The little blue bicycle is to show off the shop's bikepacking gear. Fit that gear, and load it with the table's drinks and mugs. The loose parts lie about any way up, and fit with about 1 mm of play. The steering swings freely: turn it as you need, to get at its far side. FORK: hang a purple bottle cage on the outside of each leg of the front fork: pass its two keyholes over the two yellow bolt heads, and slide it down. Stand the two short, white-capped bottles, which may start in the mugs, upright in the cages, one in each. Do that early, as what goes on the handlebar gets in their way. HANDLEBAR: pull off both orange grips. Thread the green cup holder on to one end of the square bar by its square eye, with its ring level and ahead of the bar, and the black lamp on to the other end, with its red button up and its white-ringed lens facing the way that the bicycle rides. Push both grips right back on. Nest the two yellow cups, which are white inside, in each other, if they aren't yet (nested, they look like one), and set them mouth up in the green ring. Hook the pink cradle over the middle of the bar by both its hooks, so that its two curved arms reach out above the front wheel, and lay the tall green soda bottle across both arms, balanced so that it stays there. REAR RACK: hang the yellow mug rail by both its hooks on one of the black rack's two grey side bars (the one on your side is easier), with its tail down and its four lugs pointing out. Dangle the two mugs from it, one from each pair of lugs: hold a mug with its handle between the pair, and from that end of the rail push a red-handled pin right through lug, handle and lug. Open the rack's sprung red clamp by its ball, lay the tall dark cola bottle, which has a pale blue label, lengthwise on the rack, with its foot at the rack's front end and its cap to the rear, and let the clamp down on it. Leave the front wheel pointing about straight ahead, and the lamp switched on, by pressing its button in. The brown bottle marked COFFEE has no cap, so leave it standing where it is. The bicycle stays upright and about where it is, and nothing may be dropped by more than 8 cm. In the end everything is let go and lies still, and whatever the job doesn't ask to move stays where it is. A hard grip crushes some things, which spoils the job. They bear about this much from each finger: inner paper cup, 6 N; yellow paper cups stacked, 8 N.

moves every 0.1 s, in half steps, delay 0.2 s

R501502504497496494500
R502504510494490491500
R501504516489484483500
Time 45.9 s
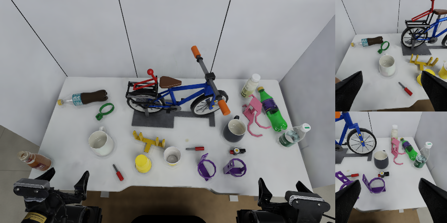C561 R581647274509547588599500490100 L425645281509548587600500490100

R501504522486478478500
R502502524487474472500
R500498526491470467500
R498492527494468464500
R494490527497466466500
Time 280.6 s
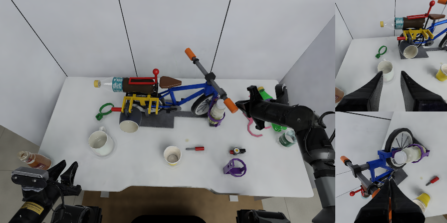C561 R560640337463566565532575442000 L427640286513548587599501485029

R438500465500482498500
R430498466500478498500
R426498469500476498500
R426500477500478498500
R425498485500480498500
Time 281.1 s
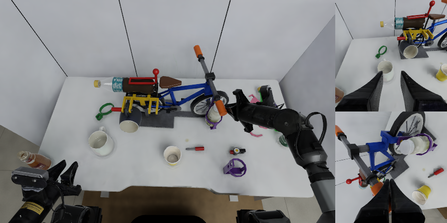C561 R546640332454566559539575446000 L427640286513548587599501485029

R425498498500484500500
R425496510502486500500
R426496520502488500500
R427494528502490500500
R431494535502494500500
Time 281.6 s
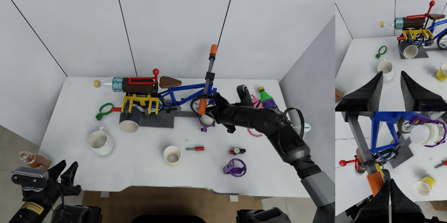C561 R529641332446567552546575452000 L427640286513548587599501485029

R434494541502496500500
R441492548
R446492553
R455492552
R465492548
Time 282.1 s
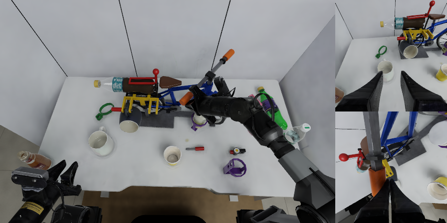C561 R515641340444567549548574454000 L427640286513548587599501485029

R478492538
R487492530
R492492524
R493492521
R493494519
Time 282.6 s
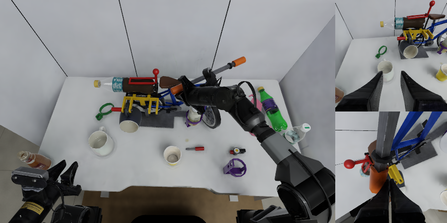C561 R509641348444566550548575454000 L427640286513548587599501485029

R495494517
R497494509
R500494502
R506494489
R509494480
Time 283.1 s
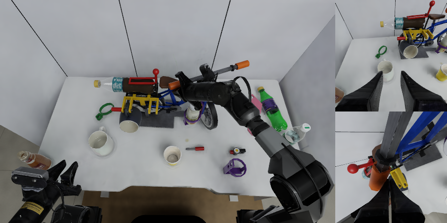C561 R507641351444566550548575454000 L427640286513548587599501485029

R515480477
R521462477
R525444476
R529434477
R524448484
